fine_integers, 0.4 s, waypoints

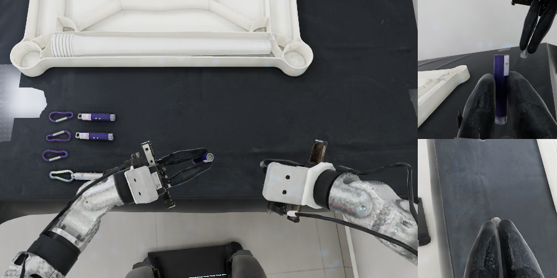R 254 -133 118, 46 53 -71, 89 -25 39, 3. L 276 -25 125, 25 -97 4, -93 -25 -26, 12. Camera 149 -8 719, 26 -5 -96, -11 -99 3
25428,-13299,11803,-21117,-18547,-11514,261,27569,-2466,12468,12493,-12662,16046,1168

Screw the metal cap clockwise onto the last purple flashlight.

25300,-11298,13256,-20202,-19774,-12395,0,28057,-1549,12495,12337,-13953,15605,0
